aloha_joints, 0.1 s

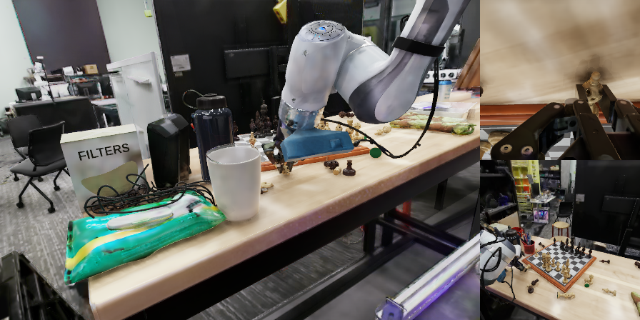R joints -29 -16 53 -159 -51 169 94, 425 163 21, 48 -17 -86, 34 94 1, 20. Camera -68 576 266, 82 -47 -32, -52 -85 -8
[-0.509, -0.279, 0.924, -2.774, -0.891, 2.946, 1.638, 0.23]

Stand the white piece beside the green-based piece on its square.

[-0.296, -0.335, 0.746, -2.797, -0.688, 2.889, 1.445, 0.00]
